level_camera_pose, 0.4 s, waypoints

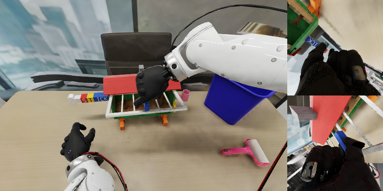R 4 353 313, 0 98 19, 100 -1 5, 10, tips -13 -141 199, -12 -155 192, -21 -125 110, -6 -125 109, 8 -117 98. L -222 477 273, 27 32 91, -96 6 27, 22, tips -12 128 204, -2 156 196, -19 123 108, -9 124 94, 8 116 92. Camera 612, 0 72 69, 100 0 0
R501588328500598519600499505010t500500500i500500500m500500500r500500500l500500500 L445619318527532591404506527022t500500500i500500500m500500500r500500500l500500500

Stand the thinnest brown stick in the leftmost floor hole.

R501588328501598519600498505000t499499500i500499501 L442619317527532591404506527024t501501500i500499500
